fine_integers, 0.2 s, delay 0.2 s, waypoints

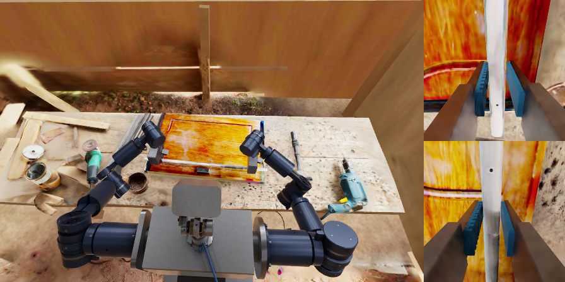R 460 -211 79, 1 0 -100, -100 6 -1, 18. L 492 283 78, 1 1 -100, -100 7 -1, 18. Camera -130 -48 1226, 55 4 -83, 5 -100 -1
46009,-21111,7949,-21520,22845,-131,1767,49200,28257,7792,-21399,22842,-9,1773

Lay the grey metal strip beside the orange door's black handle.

46346,-21035,4697,-21535,22888,2,0,49429,28747,4467,-21461,22752,82,0
